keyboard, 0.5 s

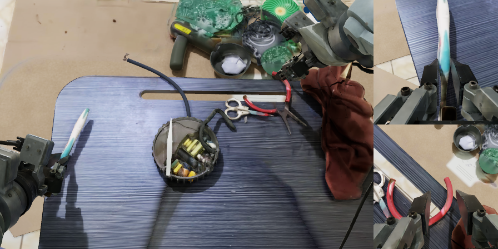R 190 881 582, -30 91 30, 71 1 70, 31. L -228 907 409, 23 70 67, 95 0 -32, 15. Camera 929, 0 88 47, 100 0 0

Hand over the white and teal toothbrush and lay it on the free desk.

R> d4 f2 w4 e1 L> a1 f7 x15
